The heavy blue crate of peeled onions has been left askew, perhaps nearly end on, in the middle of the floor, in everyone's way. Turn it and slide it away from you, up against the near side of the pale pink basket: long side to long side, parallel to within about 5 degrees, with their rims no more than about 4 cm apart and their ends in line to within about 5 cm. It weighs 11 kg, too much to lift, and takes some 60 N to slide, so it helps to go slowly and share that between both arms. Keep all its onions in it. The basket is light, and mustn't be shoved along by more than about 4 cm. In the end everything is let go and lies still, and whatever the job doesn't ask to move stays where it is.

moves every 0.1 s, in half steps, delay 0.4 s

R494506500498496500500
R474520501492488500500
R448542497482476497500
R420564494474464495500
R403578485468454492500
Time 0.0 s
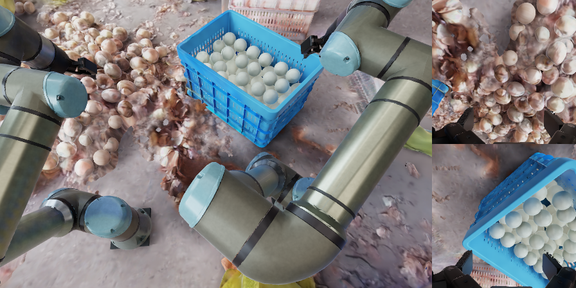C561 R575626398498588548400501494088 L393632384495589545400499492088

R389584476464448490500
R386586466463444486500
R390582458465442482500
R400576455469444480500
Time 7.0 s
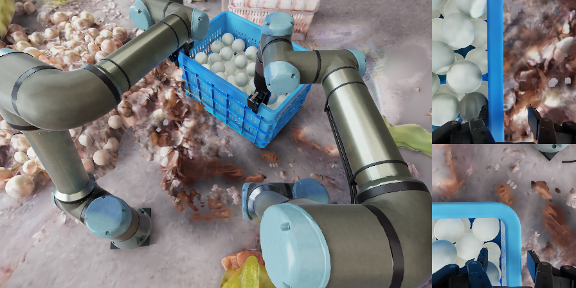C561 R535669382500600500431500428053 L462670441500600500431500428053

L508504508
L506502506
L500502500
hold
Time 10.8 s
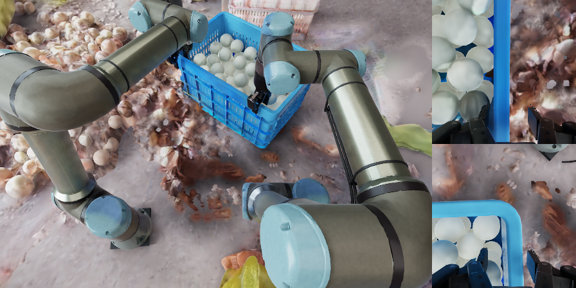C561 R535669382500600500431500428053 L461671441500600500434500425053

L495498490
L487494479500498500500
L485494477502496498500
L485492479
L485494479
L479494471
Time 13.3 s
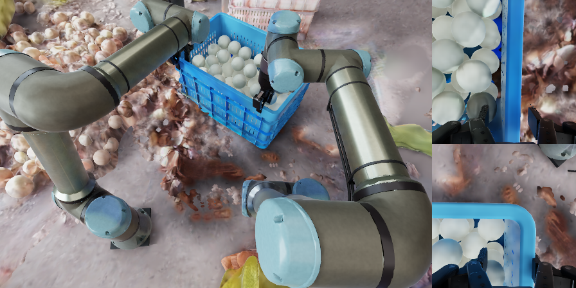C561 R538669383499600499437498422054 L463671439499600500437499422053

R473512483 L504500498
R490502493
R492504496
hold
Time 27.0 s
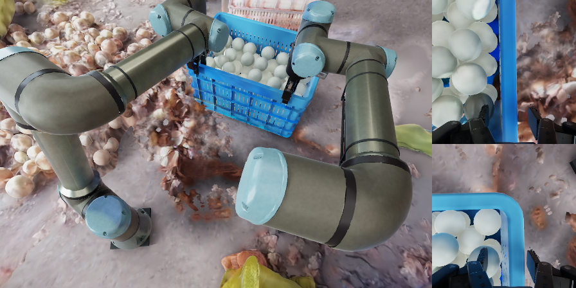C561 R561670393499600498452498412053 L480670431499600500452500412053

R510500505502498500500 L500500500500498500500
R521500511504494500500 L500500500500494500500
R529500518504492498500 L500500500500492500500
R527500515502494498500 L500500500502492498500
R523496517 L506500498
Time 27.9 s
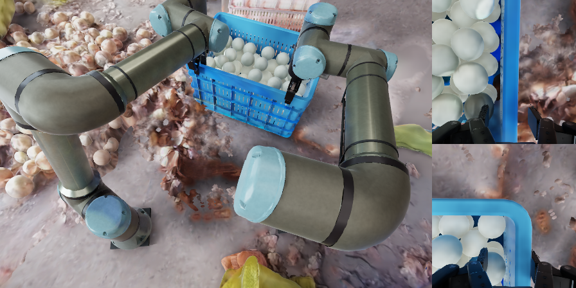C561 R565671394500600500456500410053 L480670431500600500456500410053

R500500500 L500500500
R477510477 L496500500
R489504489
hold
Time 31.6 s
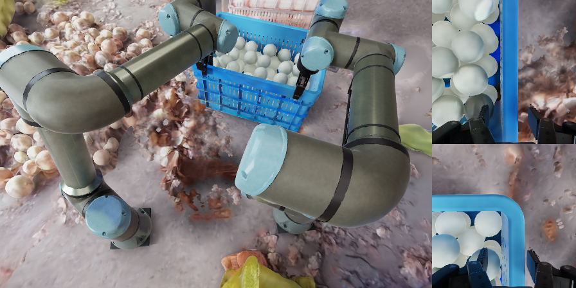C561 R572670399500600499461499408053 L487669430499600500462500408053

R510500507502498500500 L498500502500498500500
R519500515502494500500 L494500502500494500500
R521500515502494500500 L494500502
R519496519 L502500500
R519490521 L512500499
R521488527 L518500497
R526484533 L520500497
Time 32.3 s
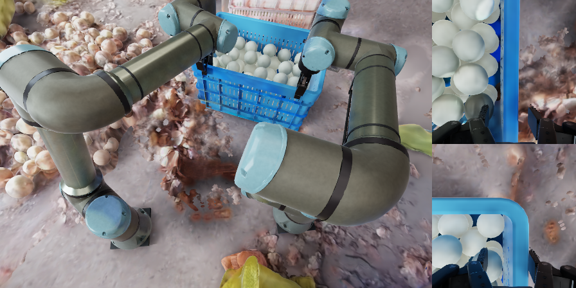C561 R573671400500600500463500407053 L487670430499600500463500407053

R528482538 L520500497
R500500500500500500500 L500500500
R500500500 L500500500
R481506479 L496500500
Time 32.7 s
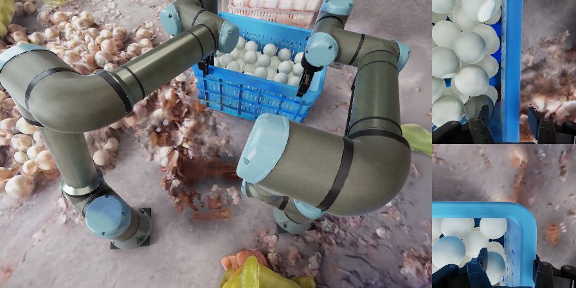C561 R575670401499600498464498407054 L489670430499600500464500407053

R490502495 L504498500
R494502496
hold
hold
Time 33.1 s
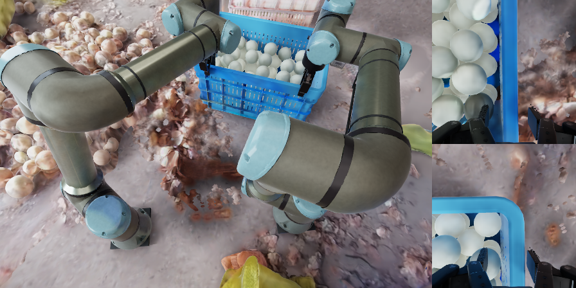C561 R576670402499600498464498407053 L490670430499600500464499407053

R510500509502498498500 L498500500500498500500
R519500517504494498500 L498500500500494500500
R527500521504492498500 L496500502500492498500
R527494523502494498500 L504500500
R523490523 L510500499
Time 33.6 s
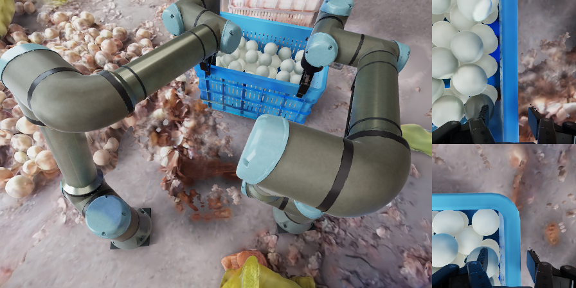C561 R575670401499600498464498407053 L490670430499600500464499407053

R521488525 L518498497
R500500500500500500500 L500500500
R500500500 L500500500
R483506479 L496500500
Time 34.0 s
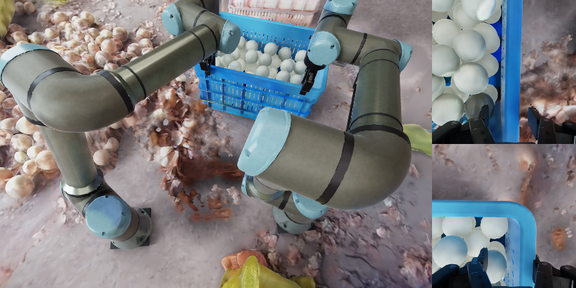C561 R578670404500600500468499405054 L490670430500600500467500405053

R481510477 L504498498
R494502492 L500500498
R494504494
R500500500
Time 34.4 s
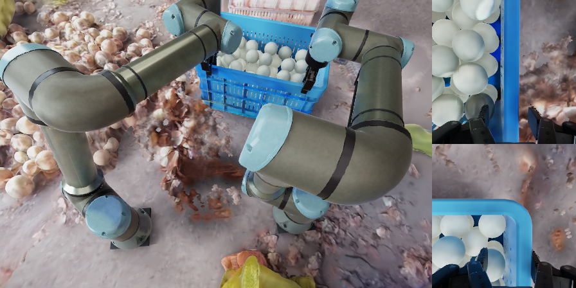C561 R579670404499600499468499405053 L491670430500600500468500405053

hold
hold
hold
hold
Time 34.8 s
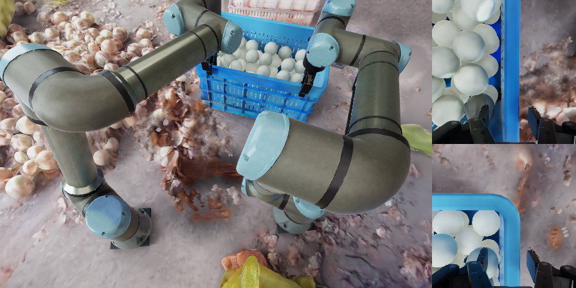C561 R577671402499600499468499405053 L492670430500600500468500405053

hold
R510500509502500500500 L500498500
R517500517502498498500 L498500502500498500500
R525500523 L496500502502496500500
R523494525 L504500500
R523490525 L512500499
R521486527 L520500499
R524484533 L520500499
R500500500500500500500 L500500500
R500500500 L500500500
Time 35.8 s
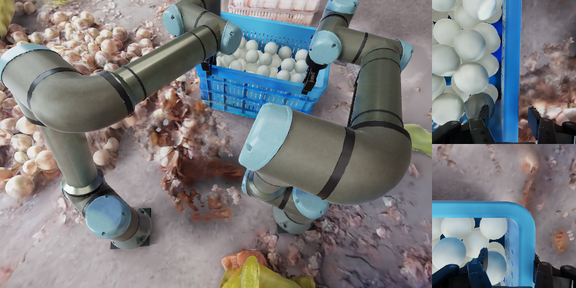C561 R580671405500600499469499405054 L492670430500600501469501405053

R487504485 L496502502
R491504489
hold
hold
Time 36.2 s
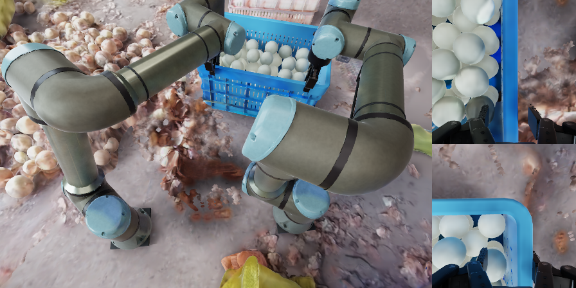C561 R582670407499600498469498405053 L494669429500600501469501405053

hold
hold
hold
R510500509502496500500 L498500500500498500500
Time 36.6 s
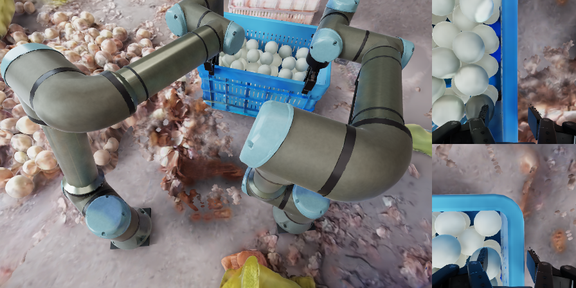C561 R580670405499600499469498405053 L494669430500600501469501405053

R517500517504494498500 L496500500500494500500
R519500517504494498500 L496500500498494500500
R517494519 L504500500
R517490521 L512498501
R519488529 L518500499
R524484535 L520500497
R500500500500500500500 L500500500
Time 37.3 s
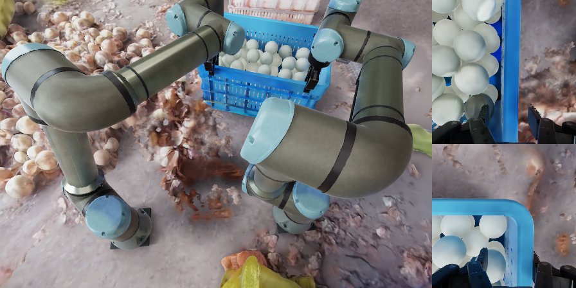C561 R583671407500600500471500404053 L494669430500600500472500404053

R500500500 L500500500
R487502483 L496500500
R485504483
R494502496
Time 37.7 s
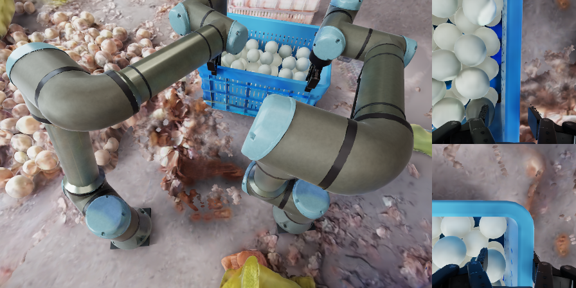C561 R584670408500600499472499404053 L496669429500600500472500404053

hold
hold
hold
hold
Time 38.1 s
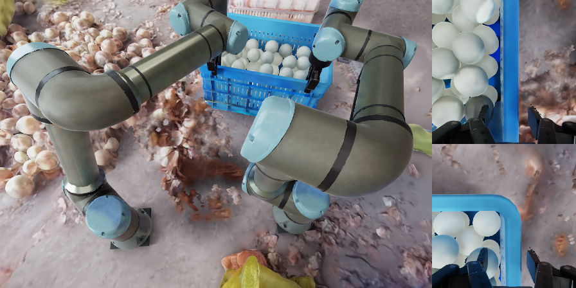C561 R583671406499600499472499404053 L496670429500600500472500404053

R507500510502498500500 L498500500500498500500
R517500519502496498500 L494500502500496500500
R523498523502494498500 L492500502502494500500
R523494523 L500500502
R521490525 L510502501
R519488527 L520502499
R500500500500500500500 L500500500
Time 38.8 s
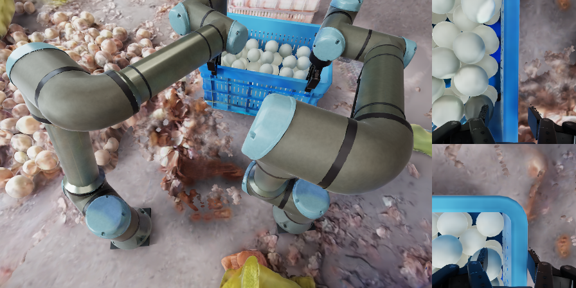C561 R584671408500600500473500404053 L496669429500600500473500404053

R500500500 L500500500
L496500500
R496502494
hold
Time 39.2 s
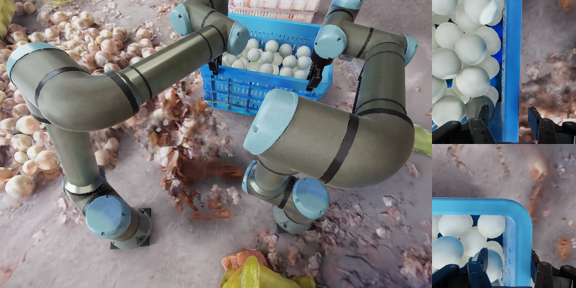C561 R585671409500600499474499403053 L497669430500600501475501403053

hold
hold
R504500502 L494504502
R508498506502500500500 L488506503
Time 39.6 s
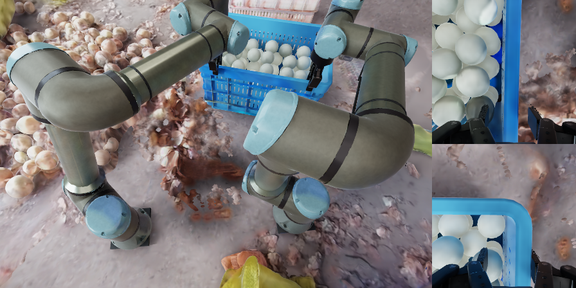C561 R585671409500600499474499403053 L497669429500600501475501403053

R513494515 L494506504
R517490523 L506502502
R519488527 L518498499
R500500500500500500500 L500500500
R500500500 L500500500
L496500502
R498502496 L504496500
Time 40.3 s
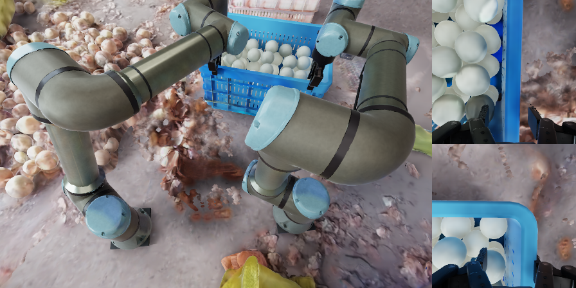C561 R586671410499600499474498403054 L497669430500600501475501403053

hold
hold
hold
R504498502 L492502500
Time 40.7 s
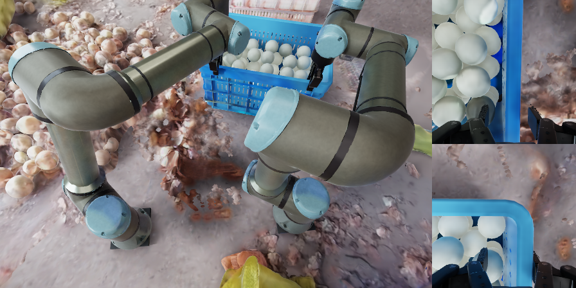C561 R586671409499600499474498403053 L498669430500600501475501403053

R506496504502500498500 L486502497
R511492515 L494500498
R515490521 L508496498
R519488527 L518498501
R524484533 L520500499
R500500500500500500500 L500500500
R500500500 L500500500
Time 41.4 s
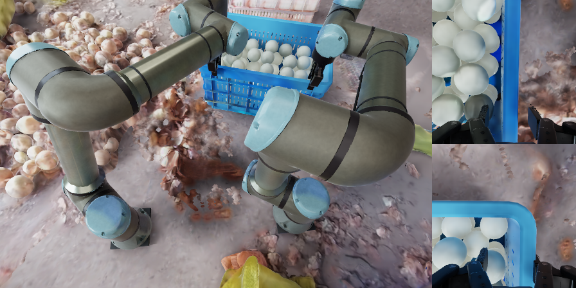C561 R586671410499600499474499403054 L497670429500600500474500403053

R483506479 L496502500
R492502492
R494502494
hold
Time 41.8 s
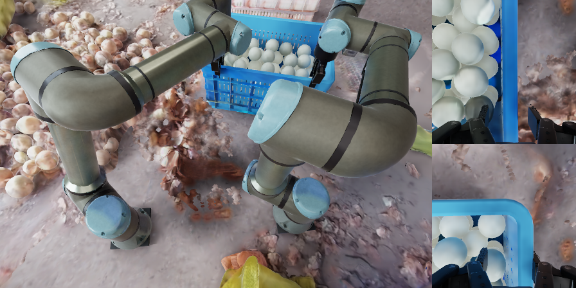C561 R588670412499600498474498403053 L499670429500600500474500403053

hold
hold
hold
R510500509502498500500 L498500502500498500500
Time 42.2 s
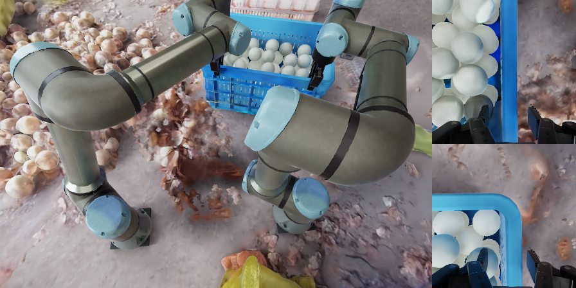C561 R586671410499600498474498403053 L499670429500600501475501403053

R517500517502494498500 L496500502498494500500
R525500521504492498500 L496500502498492502500
R521496523 L504500500
R521492523 L514500501
R519488529 L520500501
R500500500500500500500 L500500500
R500500500500500500500 L500500500
R491502485
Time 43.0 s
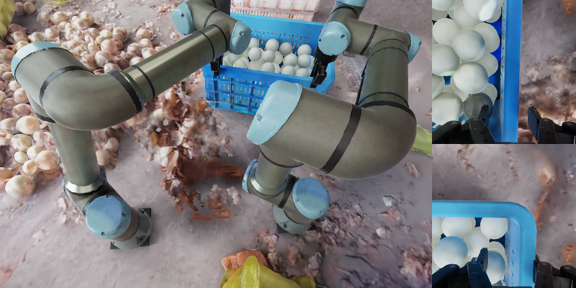C561 R589670413500600500478500402053 L498670430499600500478500402053

R493502490 L504496502
hold
hold
hold
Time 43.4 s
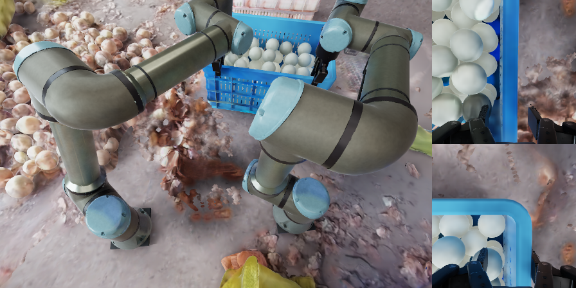C561 R589670413500600499478499402053 L500670429499600500478499402053

hold
R508502506 L498500500
R515502513500496500500 L496500500500496498500
R521496523 L504500500
R519490527 L512500501
R517488529 L520498501
R500500500500500500500 L500500500
R500500500 L500500500
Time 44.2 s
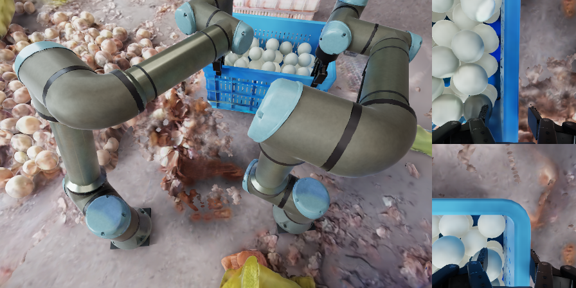C561 R590670414500600500479500402053 L500670430500600500479500402053

R487506479 L496500500
R487508479 L504498500
R496502492
R496504494
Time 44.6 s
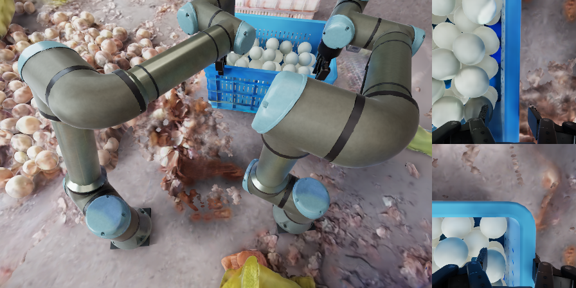C561 R592670416499600499480498402054 L502670430500600500480500402053

hold
hold
hold
hold
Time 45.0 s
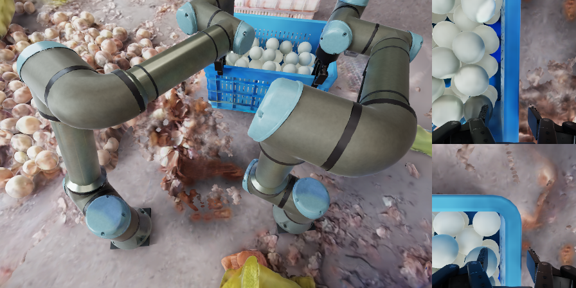C561 R590671413499600499480499402053 L501670430500600500480500402053

R507498510502498498500 L498500500
R515498521 L496500500500498500500
R519498525502496498500 L494500500
R519496525 L502498500
R519492525 L512496503
R519488529 L520496503
R522484537 L520500501
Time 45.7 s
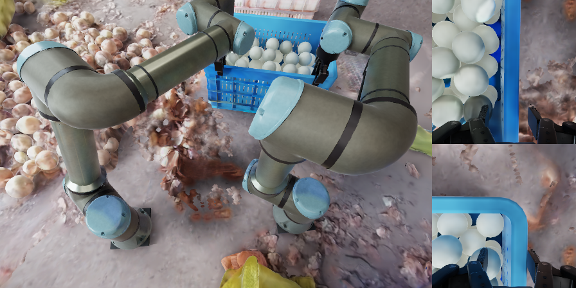C561 R591671415500600500481500402053 L501670430500600500480500402053

R500500500500500500500 L500500500
R500500500 L500500500
R504500506
R500506496 L504496502
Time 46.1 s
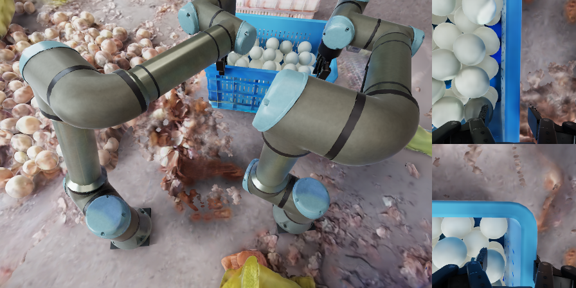C561 R593671416499600499481499402054 L503670430500600500481500402053

hold
hold
hold
hold
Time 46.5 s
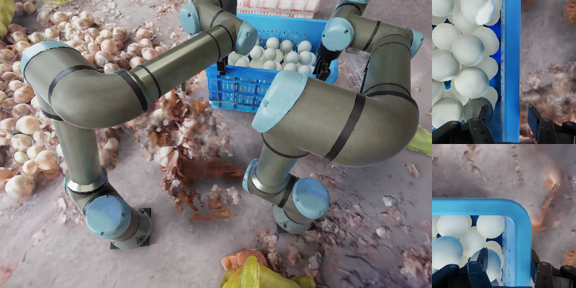C561 R593671416499600499482499402053 L504670430500600500481500402053

R504496504 L492500500500498500500
R505494510502498498500 L484500499500496502500
R509492518 L492500500
R513490525 L504498502
R515488529 L516498503
R518484535 L520500501
R522482543 L520500501
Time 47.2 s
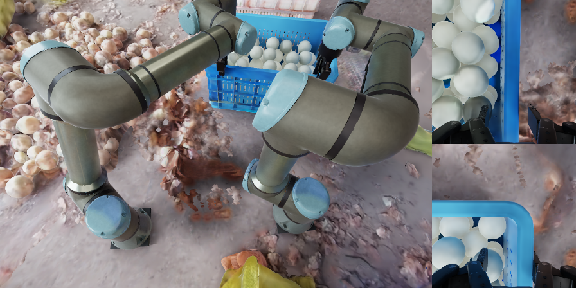C561 R593671417500600499482499402053 L503670430500600499482499402053

R522482545 L518500501
R500500500500500500500 L500500500
R500500500 L500500500
R482510469
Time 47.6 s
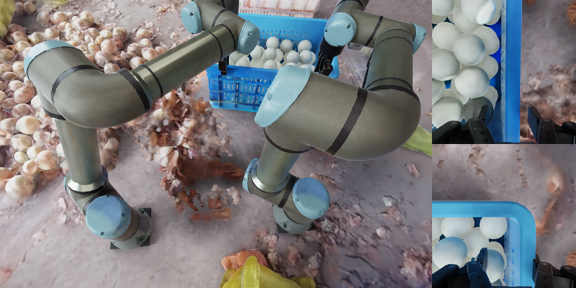C561 R595670419500600498482498402054 L505670430499600500482500402053

R487506481
R496502494
hold
hold
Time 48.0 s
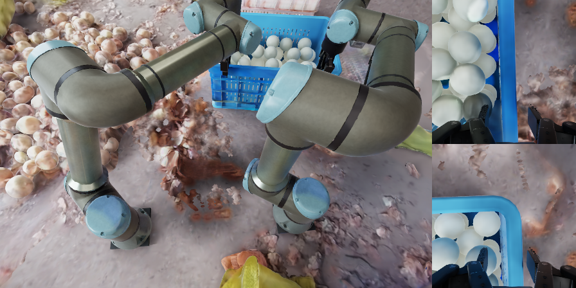C561 R595669419500600498482498402053 L506670430499600499482499402053

hold
hold
R508500508502498500500 L500500500500496500500
R515500519502494500500 L500500500500494500500
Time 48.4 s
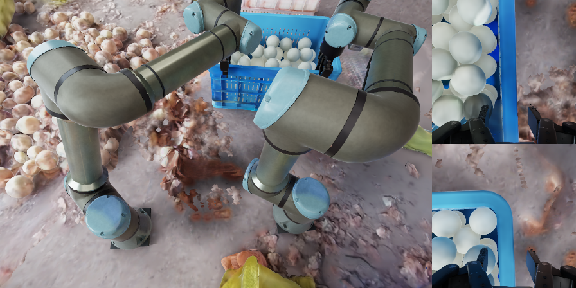C561 R594670418499600498483498402053 L506670430499600500482499402053

R521500527502492498500 L500500500500492500500
R521500529502492498500 L500500500500492498500
R515500519502494498500 L500500500500494498500
R513496519 L506500500
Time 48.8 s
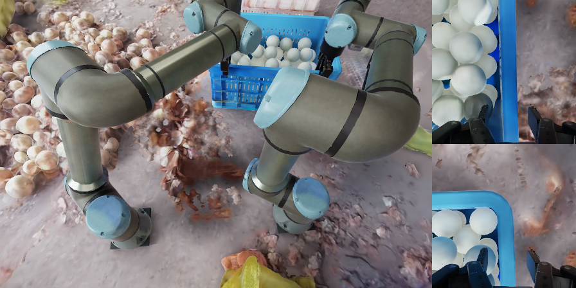C561 R595670418499600499483499401053 L506670430499600500484500401053

R511492521 L510498501
R513490527 L514498503
R500500500500500500500 L500500500
R500500500 L500500500
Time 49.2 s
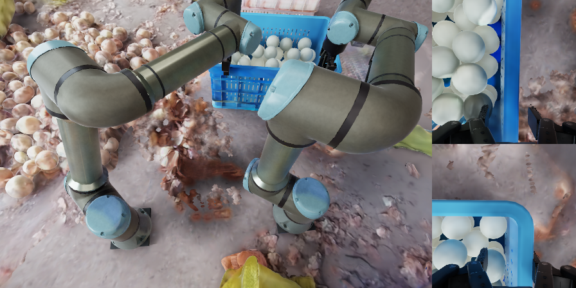C561 R598670422500600500488500401053 L507670430500600500488500401053

hold
R496504494
hold
hold
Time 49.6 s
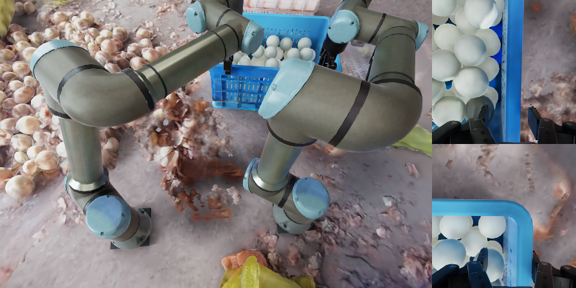C561 R598670422500600499488499401053 L508670430500600500488500401053

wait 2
R502498504 L492500500
R504500506 L484500499
R509496516 L492500500
R511494523 L504496502
R513490527 L516498503
R514486531 L516500503
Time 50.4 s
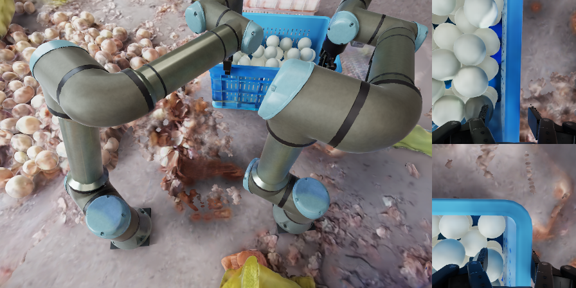C561 R598670422500600499488499401053 L508670430500600500488500401053

R500500500500500500500 L500500500
R500500500 L500500500
R487508477
R487510475
